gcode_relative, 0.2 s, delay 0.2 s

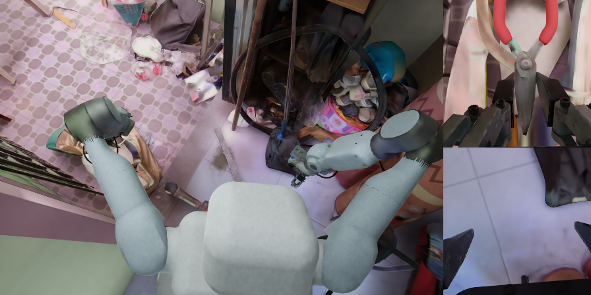R 340 -272 198, 0 0 -100, 82 -57 1, 101. L 440 597 198, 0 43 -90, 95 -29 -14, 21. Camera 3 53 1427, 35 2 -94, 7 -100 1

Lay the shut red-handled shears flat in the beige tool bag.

T1 G91 G1 X0.0 Y0.0 Z0.0 A0.0 B0.0 C0.0 S101.4
T2 G91 G1 X-0.3 Y-0.1 Z-0.4 A0.0 B0.4 C0.1 S0.0
